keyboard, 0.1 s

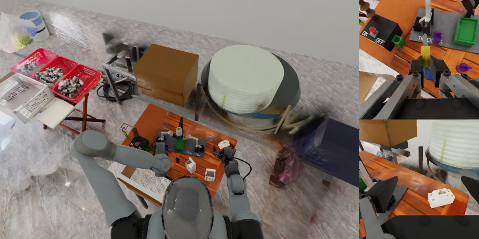R 238 1194 645, -12 26 96, 99 -1 12, 98. L -145 1188 586, -11 79 60, 99 10 5, 14. Camera 1338, -2 82 57, 100 2 0

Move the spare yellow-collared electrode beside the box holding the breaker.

L> d2 f2 s3 x14
